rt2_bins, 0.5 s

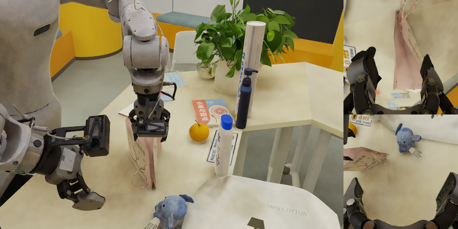R 453 -306 242, 54 54 -65, 35 -84 -41, 121. L 455 -62 176, 1 0 -100, -95 -31 -1, 67. Camera 719 -693 656, -26 82 -51, 95 30 0

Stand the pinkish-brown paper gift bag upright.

0 128 128 128 128 128 128 0 127 129 109 129 128 128 120
